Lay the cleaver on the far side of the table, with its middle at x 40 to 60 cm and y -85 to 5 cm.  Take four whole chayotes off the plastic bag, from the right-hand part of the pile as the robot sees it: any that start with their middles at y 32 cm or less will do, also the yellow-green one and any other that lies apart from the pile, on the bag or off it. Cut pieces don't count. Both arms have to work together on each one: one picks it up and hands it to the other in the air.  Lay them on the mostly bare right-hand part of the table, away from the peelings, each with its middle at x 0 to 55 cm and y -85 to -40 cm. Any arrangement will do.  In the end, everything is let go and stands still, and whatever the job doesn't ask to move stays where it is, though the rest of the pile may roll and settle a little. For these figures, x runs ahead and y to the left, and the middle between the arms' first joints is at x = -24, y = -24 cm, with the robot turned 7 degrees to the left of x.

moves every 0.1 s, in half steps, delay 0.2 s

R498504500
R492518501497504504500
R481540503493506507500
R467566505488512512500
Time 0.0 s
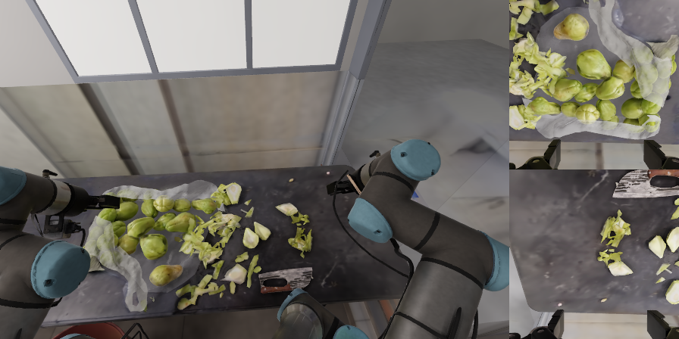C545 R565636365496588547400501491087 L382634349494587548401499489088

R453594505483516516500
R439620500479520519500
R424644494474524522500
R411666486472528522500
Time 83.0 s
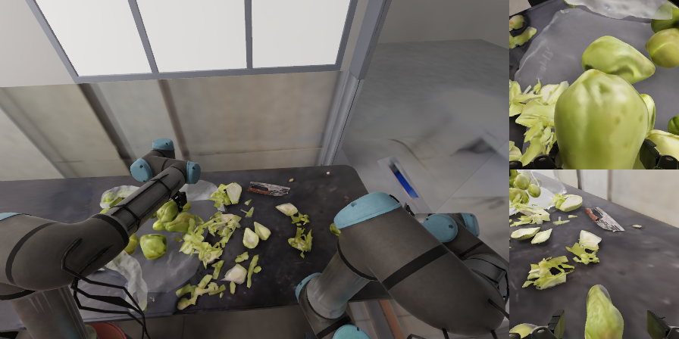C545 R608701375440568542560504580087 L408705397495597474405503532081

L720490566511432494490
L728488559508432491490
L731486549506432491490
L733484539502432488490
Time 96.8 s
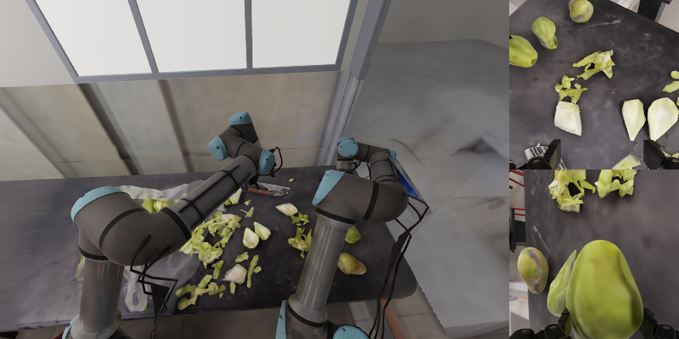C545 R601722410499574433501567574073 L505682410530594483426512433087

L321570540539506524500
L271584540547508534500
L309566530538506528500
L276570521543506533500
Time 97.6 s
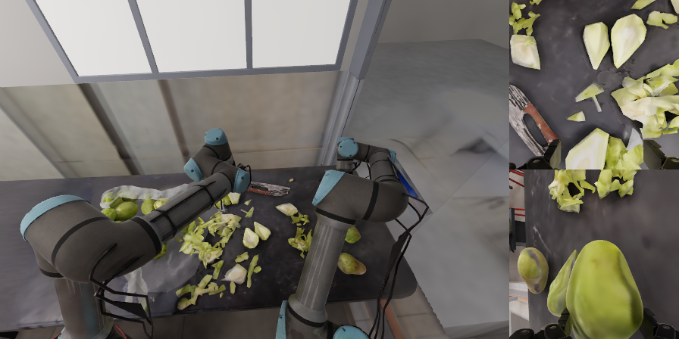C545 R601722410499574433501567574073 L463697417509599511420514441087

L284540471532502538500
L260536454534500542500
L255530436531500546500
L306522445525500536500
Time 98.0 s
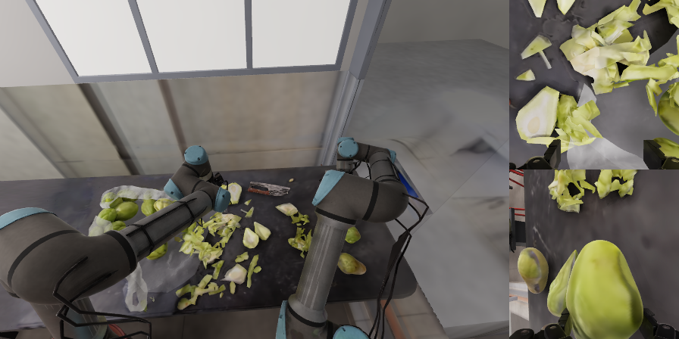C545 R601722410499574433501567574073 L435703414493596526418509444087

L300518432524498538500
L313512426520496538500
L328508424519496535500
L361504435516496529500
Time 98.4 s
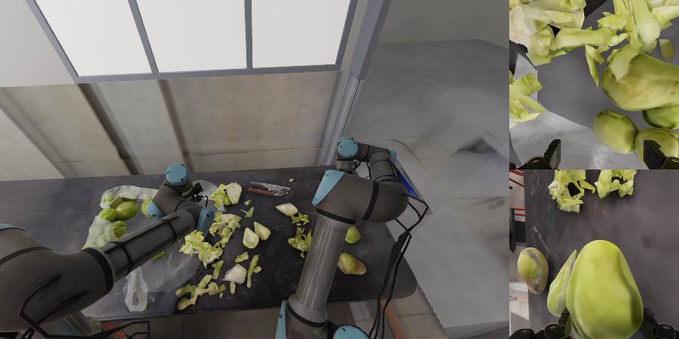C545 R601722410499574433501567574073 L407707406476590537417501444087

L404502454511498520500
L444500473506498511500
L470500485503500507500
L485498494
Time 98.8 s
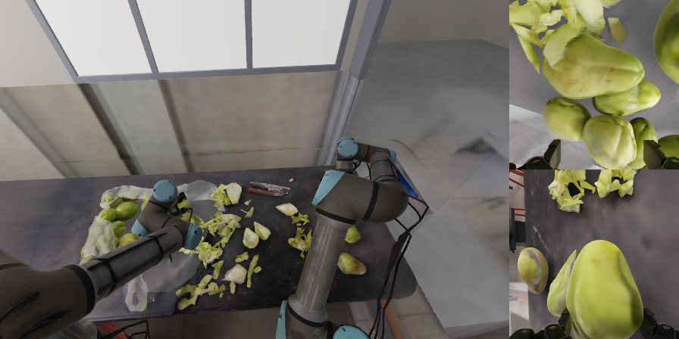C545 R601722410499574433501567574073 L394707400467585541418496443087

L492498497
L496498497
hold
hold
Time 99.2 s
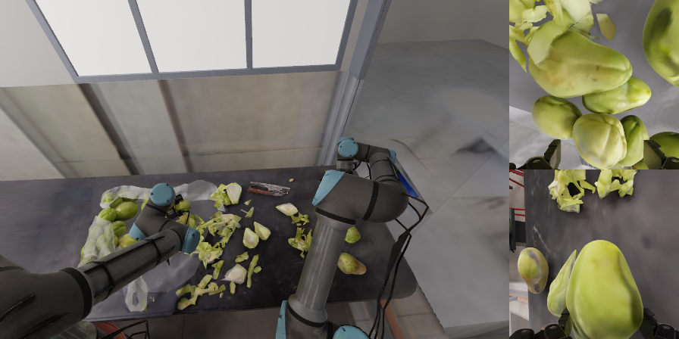C545 R601722410499574433501567574073 L392707399466584541418495443087

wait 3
R500504500 L502502502502498498500
R502506500498498500490 L499506504
R502514500498496500490 L497514508508496499500
R502522502496494499490 L494522509510494500500
R502528502496492499490 L492528511514492500500
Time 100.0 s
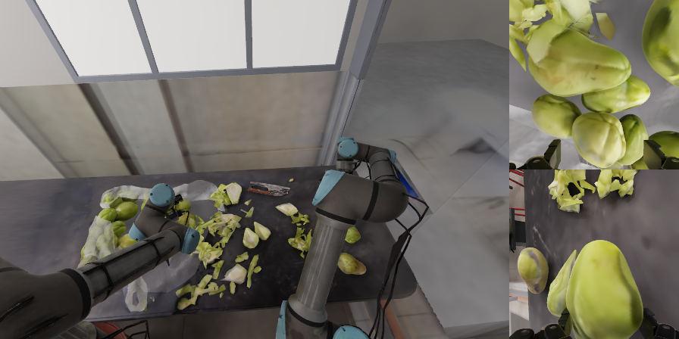C545 R601722410499574433501567574073 L392707399466584542418496442087

R502532502496492499490 L492532513516490499500
R502530502498494500490 L492534513518490499500
R502530502 L492536515518488499500
R502524500 L492536515518488499500
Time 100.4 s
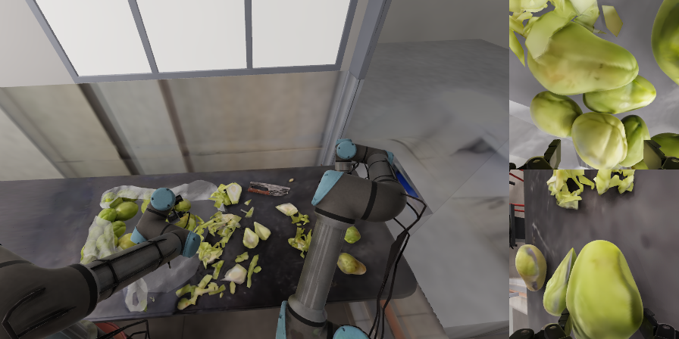C545 R601725411501573432499568573073 L391710400465581546420500439087

R500520500 L492536515518488499500
R500516500500500500515 L490536515518488499500
R500512500500500500515 L490536515518490499500
R500510500500500500515 L490536515514492498500
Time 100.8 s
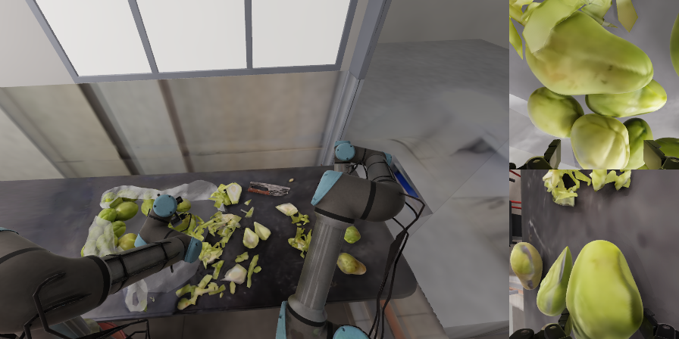C545 R601727411502573432498568573073 L390715403463577551424506435087

R500506500500500500515 L489536517512492500500
R500504502498500500514 L487534518508494499500
R500502502 L485534518506496501500
R499496506 L485532520
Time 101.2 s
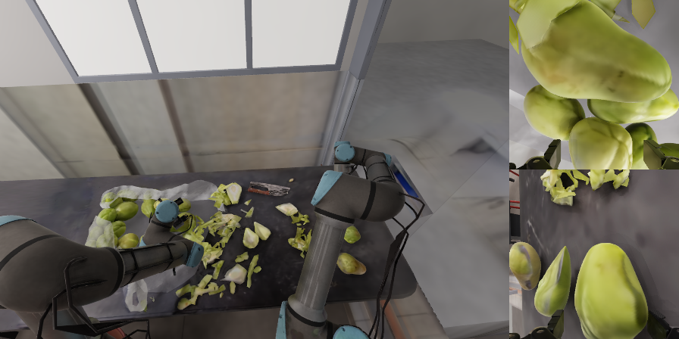C545 R601728411502573432498568573087 L389718404461575554426510434087

R500488512 L485530520
R499484516 L487524518
R501482518 L490520515
R499480518 L494514511
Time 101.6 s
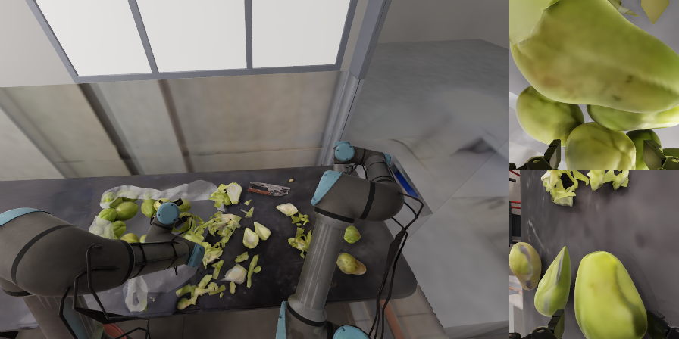C545 R601728411502573432498568573087 L387722406461574555427511433087

R499480520 L497510508
R499478518 L497506506498500500460
R499478518 L497504504498500500460
R500476514 L500504502498500500460
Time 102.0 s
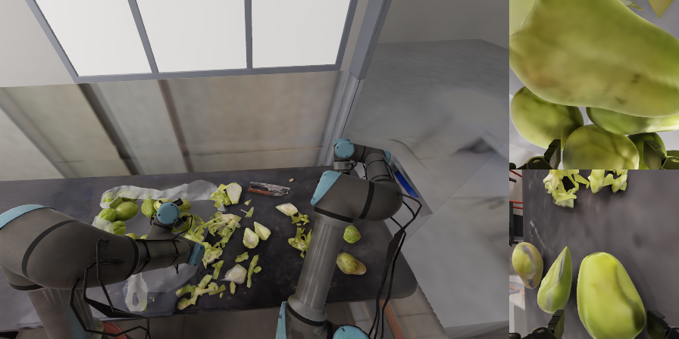C545 R601725414502573431498569573087 L386723408461574555427511433087

R500476512
R499474508 L500502500500500500460
R499474504 L500502500500500500460
R500472502 L500498498500500500460
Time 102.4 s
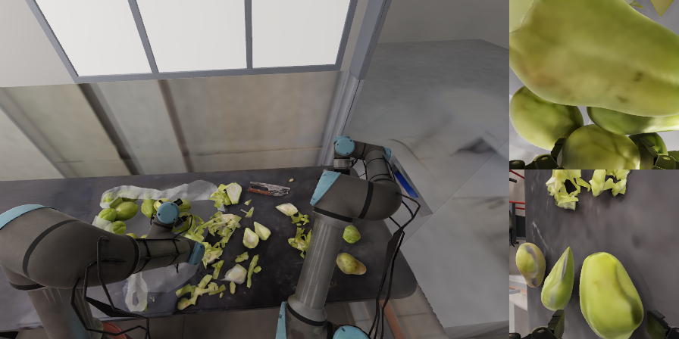C545 R601722415502573431498569573087 L386724408461574555427511433078

R500470502 L500496498
R500468502 L499490492
R500466502 L500484486
R500468502 L500478478
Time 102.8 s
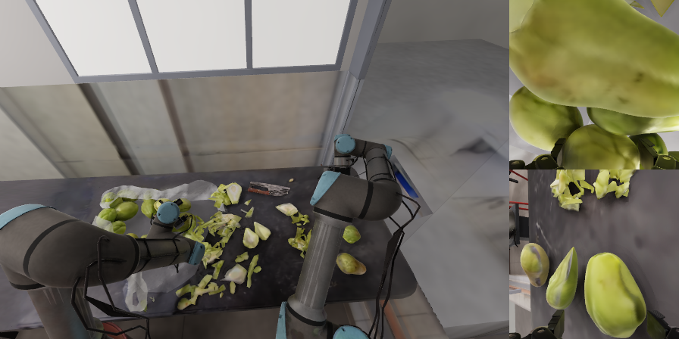C545 R601719415502573431498569573087 L386724408461574554427510433078

R500466502 L500476472
R500468502 L501476468
R500466502 L499476465
R500466502 L499476465
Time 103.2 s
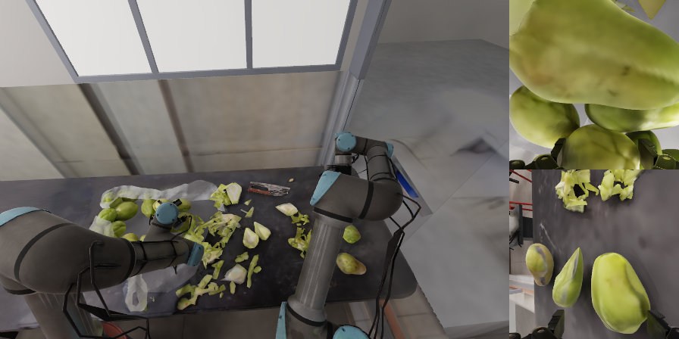C545 R601716415502573431498569573087 L386721405461574554427510433078

R500466502 L501476466
R500468502 L503472468
R500468502 L505470470
R500468502 L506468473
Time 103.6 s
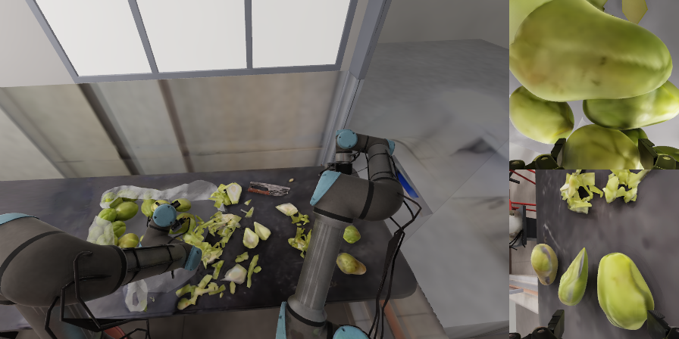C545 R601713415502573431498569573087 L386719401461574554427510433078

R500468502 L508466475
R500466502 L510464477
R500466500 L510462477
R500466500 L509462479
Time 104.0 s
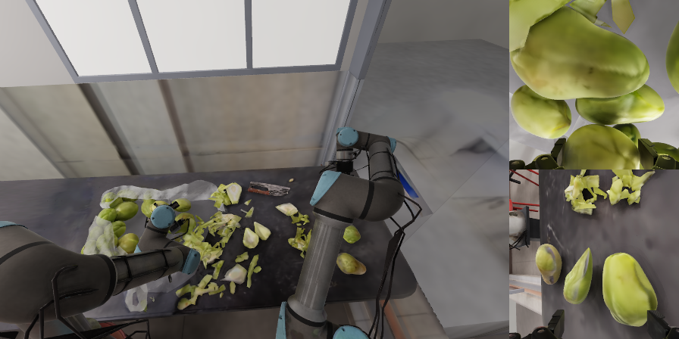C545 R601709415502573431498569573087 L387715398461574554427510433078

R500466500 L509462479
R500468502 L509462479
R500468502 L509462479
R500468502 L509464479
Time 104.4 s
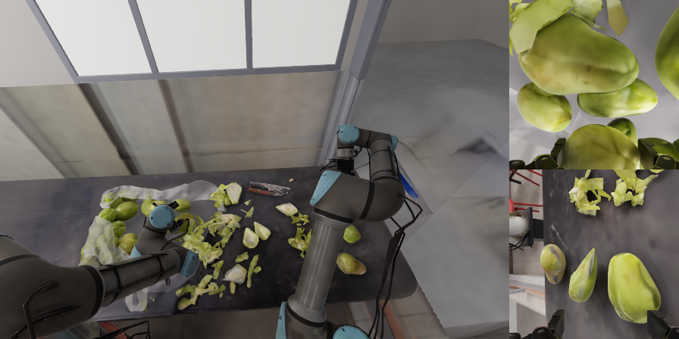C545 R601706415502573431498569573087 L388711396461574554427510433078

R500468502 L509464479
R500472502 L509470483
R500476500 L506476485
R500482500 L506482489
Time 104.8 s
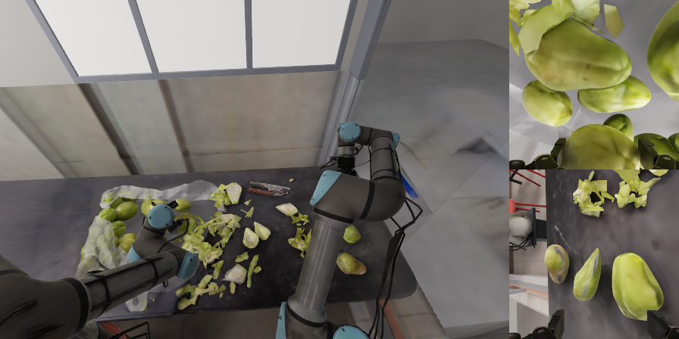C545 R601703415502573431498569573087 L389707393461574554427510433078

R500488500 L503488492
R500492502 L503492496
R500494502 L500494498
R500494502 L500496498
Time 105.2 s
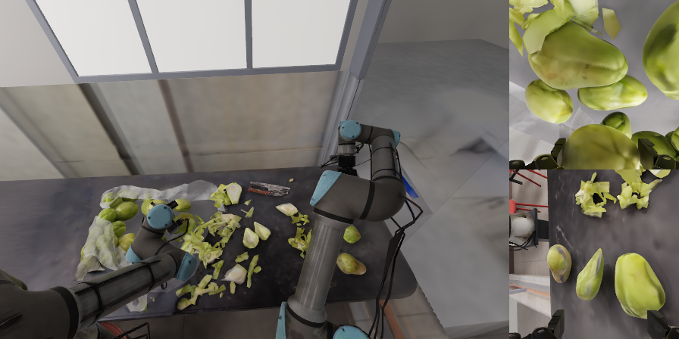C545 R601702415502573431498569573087 L389706392461574554427510433078

R500496500
hold
hold
hold
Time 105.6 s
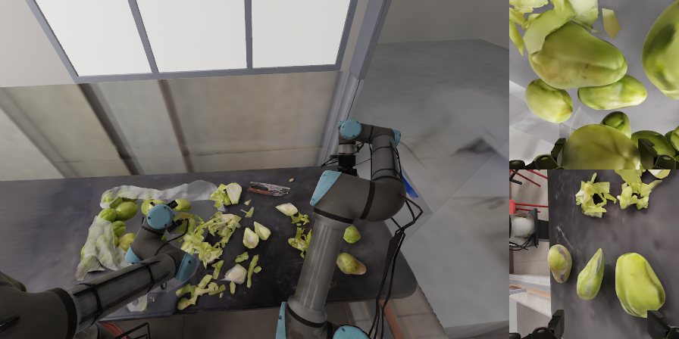C545 R601701415502573431498569573087 L389705392461574554427510433078

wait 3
L515500508498506500490
L556496529496520501490
L623490556489540504490
L701484583485564508490
L780476598480588513490
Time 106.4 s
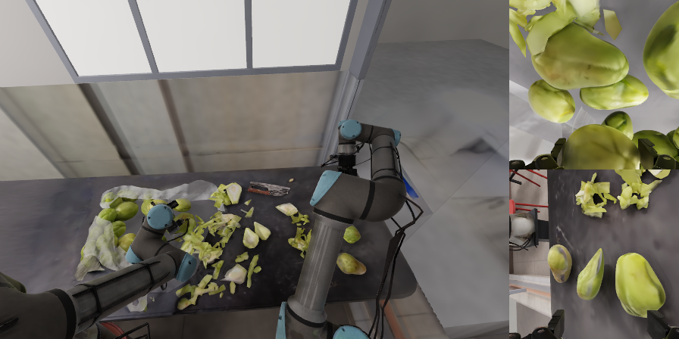C545 R601701415502573432498569573087 L393705394463574556424510436078

L741480577482576511490
L792476573482590513490
L719482547486568510490
L777476540486584514490
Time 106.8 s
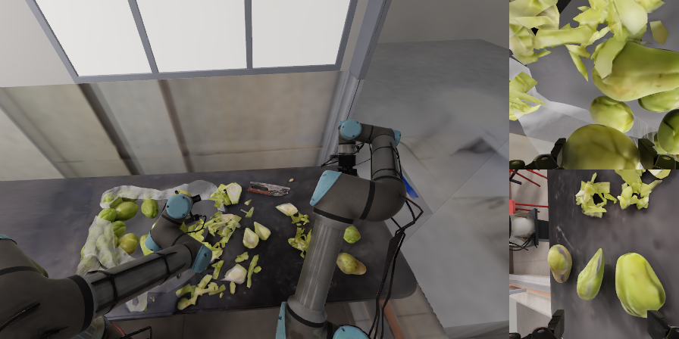C545 R601701415502573432498569573087 L426702405480578560406501467078

L713482526490564511490
L775476516490584515490
L711482508492564511490
L764476494492580513490
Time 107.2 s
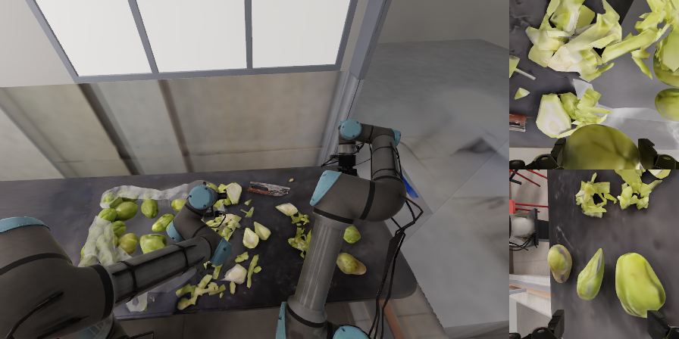C545 R601701415502573431498569573087 L455699409495580560400496497078

L702482492494562509490
L743478476494574511490
L757476462496578512490
L708480464498564510490
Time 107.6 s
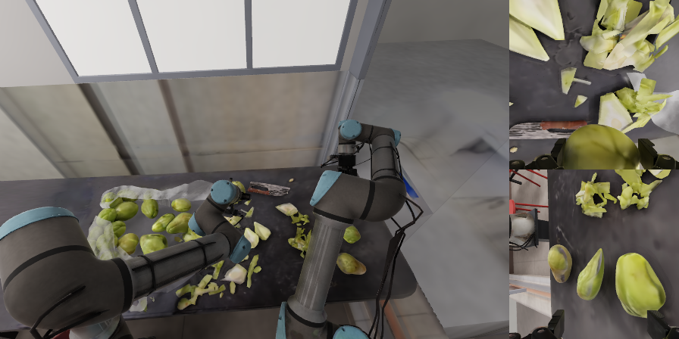C545 R601701415502573431498569573087 L479697409507581558403492523078

L697480459499560508490
L652486464499546506490
L606490472499532504490
L566494482499520504490
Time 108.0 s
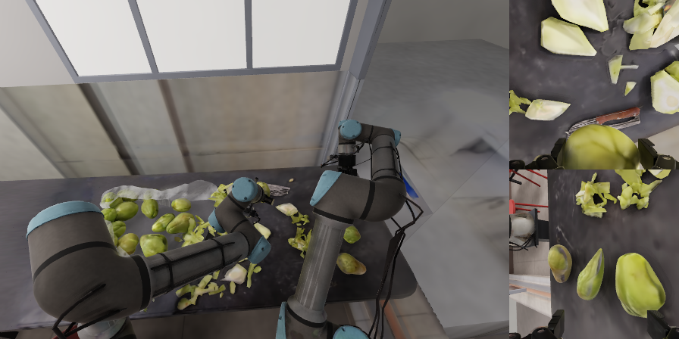C545 R601701415502573432498569573087 L505694404519582553413489548078

L536498490500512502490
L517500495500506502490
L509502497
L504502499
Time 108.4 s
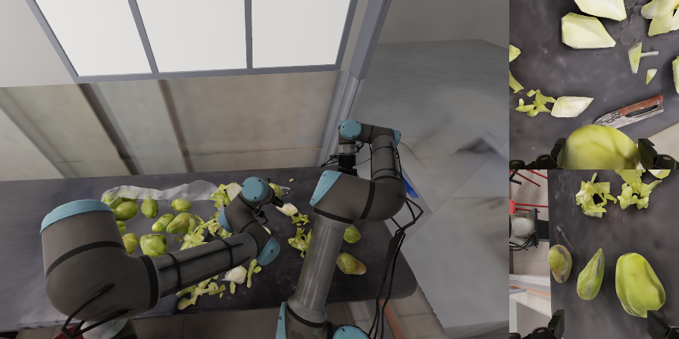C545 R601701415502573432498569573087 L513693402522583552417488555078

hold
hold
hold
hold
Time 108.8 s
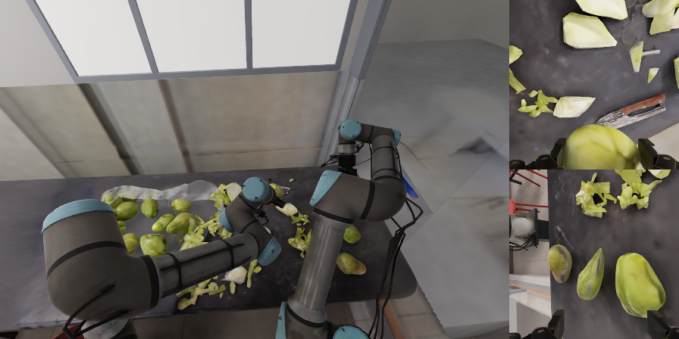C545 R601701415502573432498569573087 L513693402522583551418487556078

hold
R496500501502498502500
R479502503507496509500
R457502503515492519500
R426502504525488532500
R396500506535482544500
R367498507546476556500
R341494509556468566500
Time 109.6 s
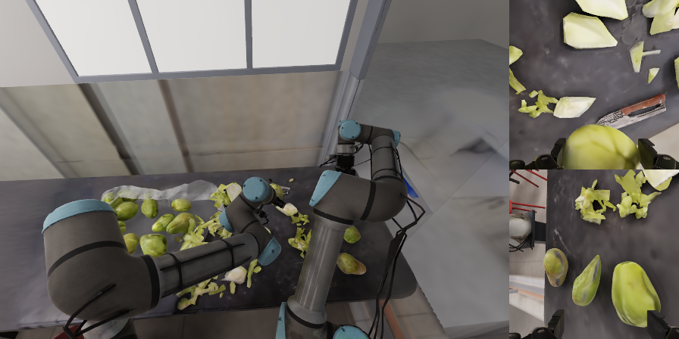C545 R593702416496579438487561578087 L513693402522583551418488556078

R321490508568458572500
R303482505577450575500
R294474499585442574500
R287464492594438574500
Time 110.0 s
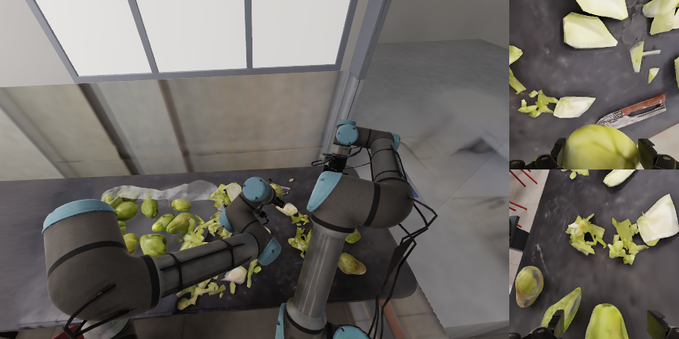C545 R573701417479589458461531586087 L513693402522583551418488556078

R286456484598434568500
R289448474601432563500
R299442464600432557500
R313440456598434548500
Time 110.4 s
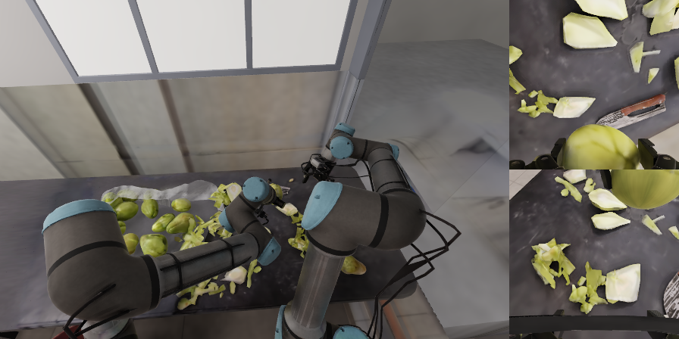C545 R551697416462591483439489578087 L513693402522583551418488556078

R332440449591440541500
R356446449582446533500
R384454451569456525500
R415464460552468518500
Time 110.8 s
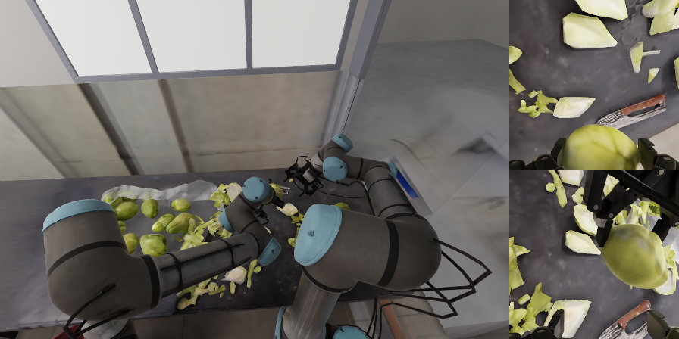C545 R529690411446584506428450548087 L513693402522583551418488556078

R446476473533480511500
R468486483519488507500
R483492489510494504500
R491496494
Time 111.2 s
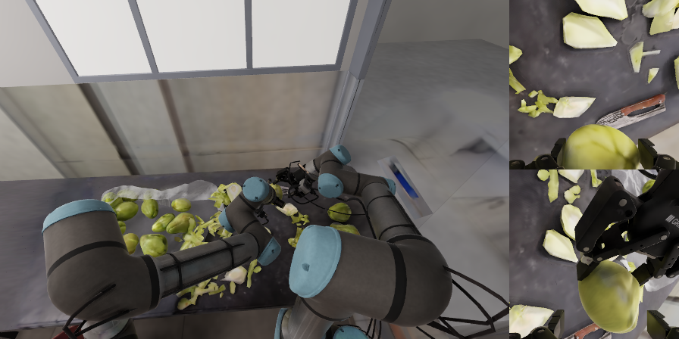C545 R520687407438577515427437527087 L513693402522583551418488556078

R494498497
R496498497
hold
hold
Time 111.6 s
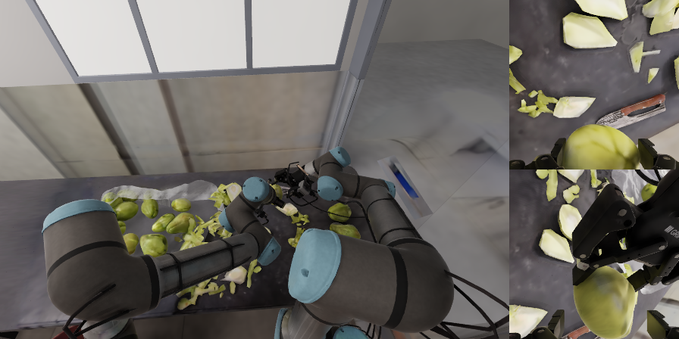C545 R519686407438577515427436525087 L513693402522583551418488556078

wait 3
R500502502
R498506502
R493512503
R489518504
R483524505
R481526505
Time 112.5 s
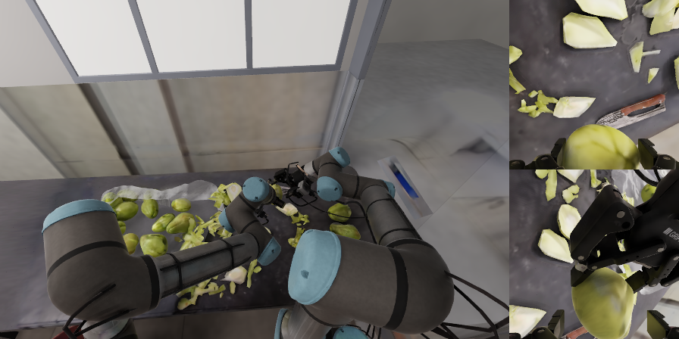C545 R518687407438577515427436525087 L513693402522583551418488556078

R479528505
R479528505
R483524503
R485520504
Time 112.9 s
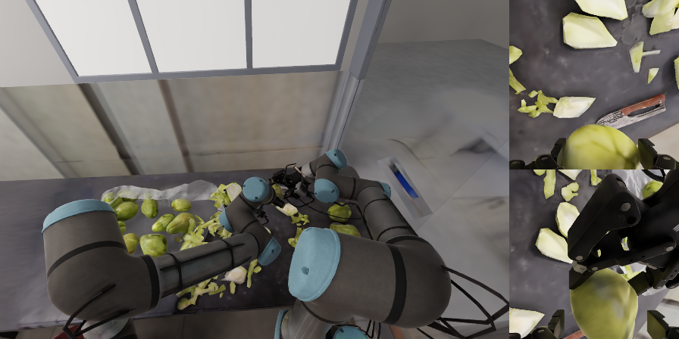C545 R516689407438577515427436525087 L513693402522583551418487556078

R491514503
R494510501
R496506501500500500460
R498504502500500500460
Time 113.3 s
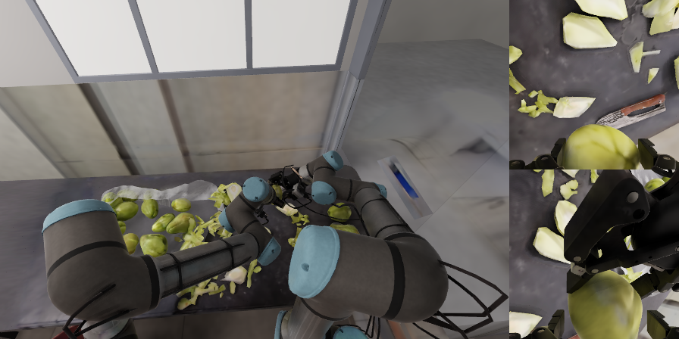C545 R514691408438577515427436525087 L513693402522583551418487556078

R498504500498500500460
hold
R500502500498500500460
R500502500500500500460
